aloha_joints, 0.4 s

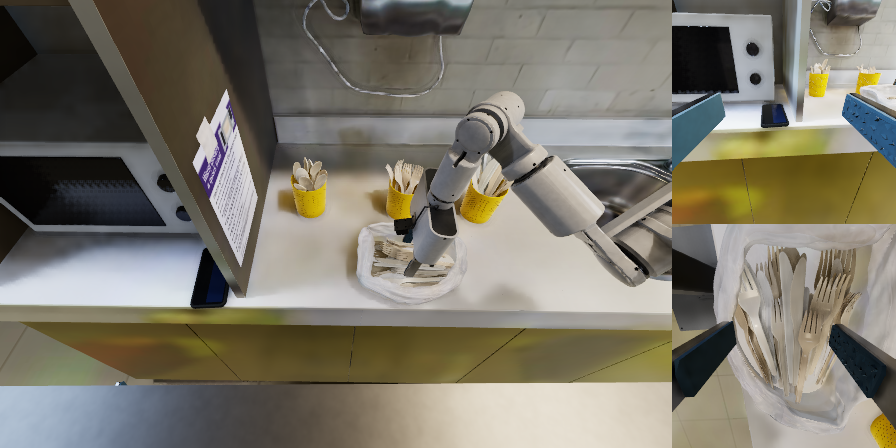R joints -33 83 45 -76 50 109 -38, 438 -162 95, 1 12 -99, 100 -10 0, 77. L joints -29 -65 149 -107 145 76 -119, 159 280 135, 100 -9 1, -9 -100 0, 94. Torso joints 308. Base. Head 0 52. Camera 60 -1 681, 62 0 -78, -1 -100 0
[-0.512, -1.143, 2.600, -1.861, 2.530, 1.325, -2.082, 1.00, -0.569, 1.441, 0.793, -1.333, 0.864, 1.901, -0.657, 0.82, 0.308, 0.000, 0.000, 0.000, 0.000, 0.901]

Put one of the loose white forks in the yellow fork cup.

[-0.512, -1.143, 2.600, -1.861, 2.530, 1.325, -2.082, 1.00, -0.563, 1.443, 0.797, -1.258, 0.858, 1.886, -0.693, 0.64, 0.308, 0.000, 0.000, 0.000, 0.000, 0.900]
